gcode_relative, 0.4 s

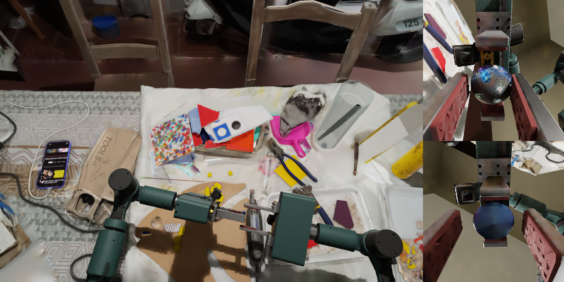R 414 28 161, 22 97 0, -89 20 -42, 43. L 416 45 158, -22 -98 -1, -42 9 90, 28. Camera 231 101 848, 50 2 -87, 0 -100 -2

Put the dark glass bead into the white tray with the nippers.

T1 G91 G1 X0.9 Y2.2 Z-0.1 A0.0 B0.0 C0.0 S36.0
T2 G91 G1 X0.0 Y0.0 Z0.0 A0.0 B0.0 C0.0 S0.0
